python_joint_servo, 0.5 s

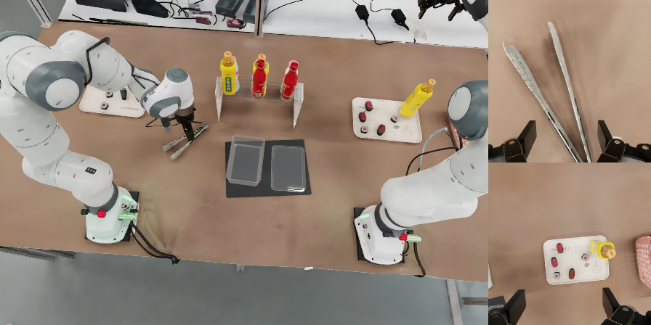R joints -1 2 -2 -86 -3 89 2, 567 -566 498, 4 -6 -100, -8 -100 5, 88. L joints -12 8 -26 -150 13 153 -165, 324 270 57, -4 6 -100, 89 45 -1, 72. Camera -303 -1 1181, 41 2 -91, 7 -100 2
right.servo_j([-0.020, 0.033, -0.040, -1.500, -0.052, 1.560, 0.037])
right.gripper.move(0.088)
left.servo_j([-0.201, 0.141, -0.455, -2.624, 0.224, 2.676, -2.875])
left.gripper.move(0.072)

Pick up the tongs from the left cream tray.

left.servo_j([-0.455, 0.213, -0.208, -2.617, 0.232, 2.751, -2.887])
